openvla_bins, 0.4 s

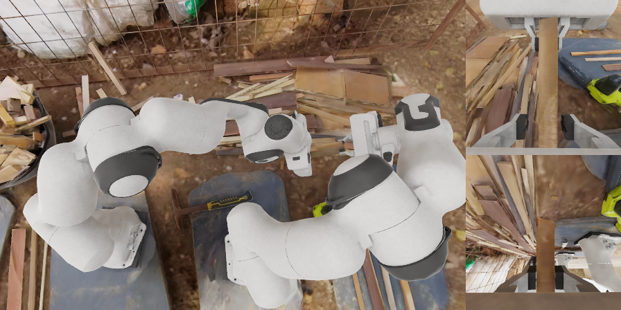R 369 -27 899, -86 14 49, 3 97 -23, 20. L 254 -21 917, 50 18 85, 4 97 -23, 40. Camera 1098, 0 -23 -97

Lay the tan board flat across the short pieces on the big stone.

129 128 128 128 128 128 0 128 128 128 128 128 128 149
